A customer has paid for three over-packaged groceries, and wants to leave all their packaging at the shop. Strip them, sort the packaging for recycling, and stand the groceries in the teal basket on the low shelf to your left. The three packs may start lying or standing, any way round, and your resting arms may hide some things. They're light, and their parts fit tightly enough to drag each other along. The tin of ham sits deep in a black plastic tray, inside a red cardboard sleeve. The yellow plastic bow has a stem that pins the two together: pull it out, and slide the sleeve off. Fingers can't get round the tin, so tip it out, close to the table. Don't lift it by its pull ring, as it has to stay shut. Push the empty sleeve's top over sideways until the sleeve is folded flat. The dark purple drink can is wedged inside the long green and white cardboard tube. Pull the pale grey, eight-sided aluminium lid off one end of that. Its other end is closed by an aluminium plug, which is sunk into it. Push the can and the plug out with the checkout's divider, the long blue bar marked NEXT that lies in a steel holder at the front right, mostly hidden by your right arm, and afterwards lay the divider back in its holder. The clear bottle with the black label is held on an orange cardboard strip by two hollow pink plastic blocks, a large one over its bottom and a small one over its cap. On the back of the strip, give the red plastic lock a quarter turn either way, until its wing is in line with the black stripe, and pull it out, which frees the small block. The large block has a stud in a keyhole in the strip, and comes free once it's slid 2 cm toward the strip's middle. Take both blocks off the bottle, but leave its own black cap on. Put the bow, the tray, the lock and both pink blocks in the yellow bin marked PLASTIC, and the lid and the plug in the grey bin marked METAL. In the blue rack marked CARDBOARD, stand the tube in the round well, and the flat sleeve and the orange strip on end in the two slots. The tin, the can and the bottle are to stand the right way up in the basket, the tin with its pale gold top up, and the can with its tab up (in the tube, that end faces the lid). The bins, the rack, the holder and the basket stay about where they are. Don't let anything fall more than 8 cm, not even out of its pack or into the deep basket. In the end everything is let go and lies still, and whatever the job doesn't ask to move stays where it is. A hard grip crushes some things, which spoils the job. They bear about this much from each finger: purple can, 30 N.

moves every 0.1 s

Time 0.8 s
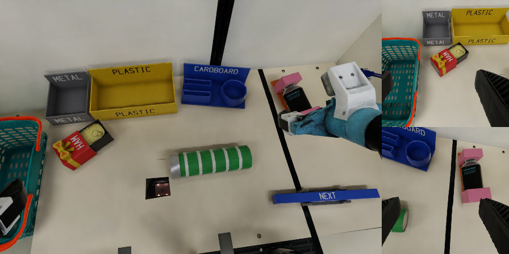C565 R572609320497580560597488521093 L419592270493565575600501509092

R539543560494497496500
R542547555495498496500
R545550549496498496500
R546552545496498497500
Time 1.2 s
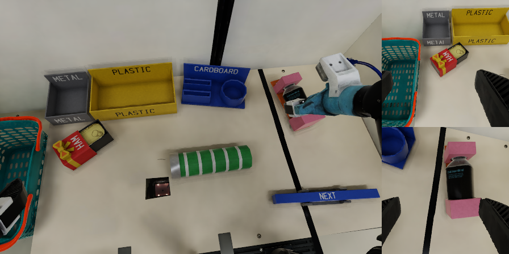C565 R585627336498586552596487524093 L419592270493565575600501509092

R542548537497498497500
R537543530498498498500
R527533522498498499500
R520525518
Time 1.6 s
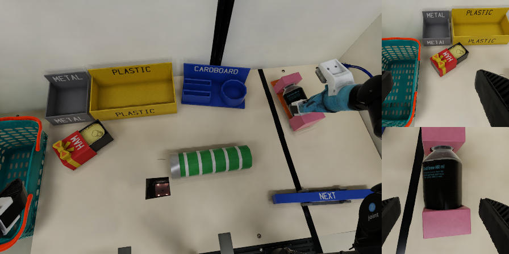C565 R596643344498589546595488527093 L419592270493565575600501509092

R512512512
R506503509
R504497506
R504496506
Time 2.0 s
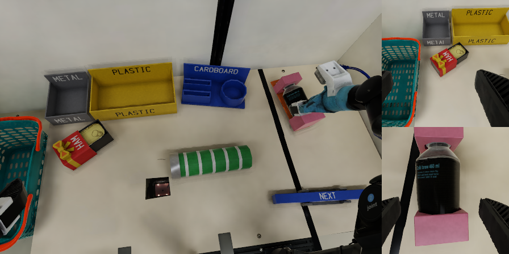C565 R597646345498589546595488528093 L419592270493565575600501509092

R503497505
R503497505
R504497505
R503497505
R503497505
R503497505
R503497505
R503497505
R503497505
R503498504
R502499502
hold
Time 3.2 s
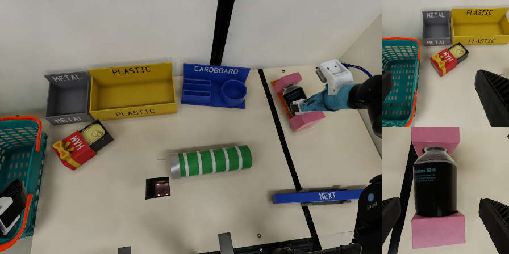C565 R598645346498588547595487528093 L419592270493565575600501509092

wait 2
R501506504497500501500
R501512508494499502500
R498521508491498503500
R496527505489497504500
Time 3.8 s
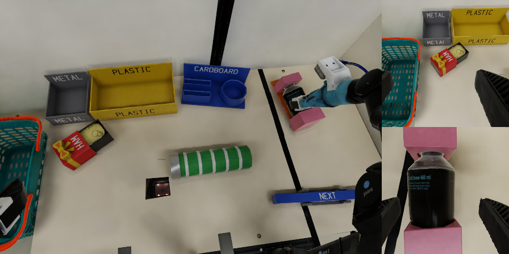C565 R599648350496590544595490529093 L419592270493565575600501509092

R494530503488497504500
R494531503488497504500
R494526501490498503500
R494522500491498502500
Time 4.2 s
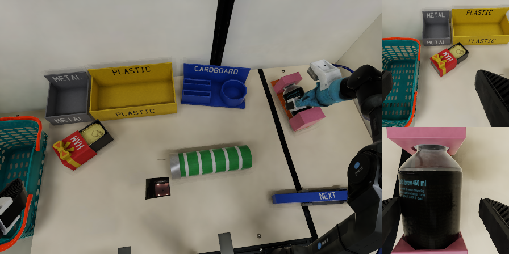C565 R598657352491593535595497532093 L419592270493565575600501509092

R495514498494499501500
R496507497496499500500
R496502496497499500460
R497501496497499500460
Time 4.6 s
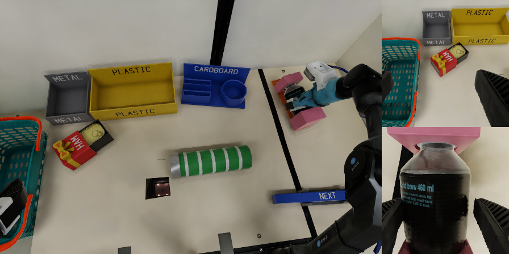C565 R597660353490594532594499533075 L419592270493565575600501509092

R498501496498499500460
R499502495498500500460
R499502495498500500460
R499502495498500500460
